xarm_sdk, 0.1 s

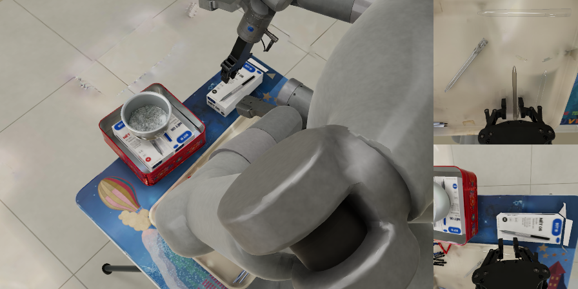R 429 -172 108, 17 25 -95, 5 -97 -24, 19. L 188 -110 33, -1 0 -100, 8 -100 0, 23. Camera -33 368 1003, 34 -37 -86, -73 -68 0
right.set_servo_cartesian([428.6, -172.4, 107.7, -165.6, -10.1, 0.3])
right.set_gripper_position(225)
left.set_servo_cartesian([188.1, -109.7, 32.5, 179.9, 0.6, 4.5])
left.set_gripper_position(282)

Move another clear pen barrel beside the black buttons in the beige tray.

right.set_servo_cartesian([428.8, -172.5, 107.9, -165.7, -10.1, 0.3])
right.set_gripper_position(234)
left.set_servo_cartesian([193.0, -115.6, 33.3, 180.0, 0.0, 4.2])
left.set_gripper_position(270)
